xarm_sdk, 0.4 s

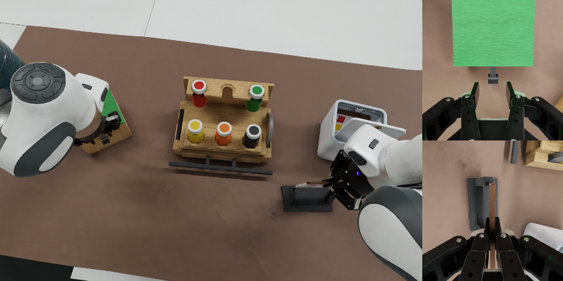R 397 -239 157, 13 19 -97, 98 13 16, 7. L 457 346 128, 20 15 -97, 59 -81 -1, 44. Camera 181 24 777, 42 4 -91, 13 -99 1
right.set_servo_cartesian([396.5, -239.2, 156.8, 170.8, -9.6, 99.1])
right.set_gripper_position(66)
left.set_servo_cartesian([456.7, 345.7, 128.1, -179.6, -14.6, 36.1])
left.set_gripper_position(428)

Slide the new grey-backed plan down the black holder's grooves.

right.set_servo_cartesian([391.1, -239.7, 153.0, 172.2, -10.3, 98.4])
right.set_gripper_position(0)
left.set_servo_cartesian([457.0, 345.1, 128.3, -179.6, -14.6, 36.1])
